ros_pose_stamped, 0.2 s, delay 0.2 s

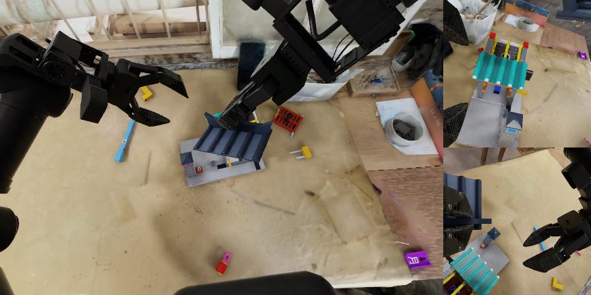R 385 -3 333, -5 56 -82, 83 -44 -35, 8. L 490 90 215, -8 -74 -66, -34 64 -68, 79. Camera 164 16 718, 40 -3 -91, -7 -100 0
right_pose: {position: {x: 0.3850, y: -0.0035, z: 0.3328}, orientation: {x: -0.840, y: -0.454, z: -0.118, w: 0.272}}
right_gripper: {position: 0.0081}
left_pose: {position: {x: 0.4896, y: 0.0902, z: 0.2146}, orientation: {x: 0.145, y: -0.901, z: 0.396, w: 0.106}}
left_gripper: {position: 0.0789}

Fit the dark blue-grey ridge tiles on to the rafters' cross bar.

right_pose: {position: {x: 0.4400, y: -0.0641, z: 0.3360}, orientation: {x: -0.920, y: -0.212, z: -0.197, w: 0.265}}
right_gripper: {position: 0.0000}
left_pose: {position: {x: 0.4895, y: 0.0901, z: 0.2144}, orientation: {x: 0.145, y: -0.901, z: 0.396, w: 0.106}}
left_gripper: {position: 0.0787}
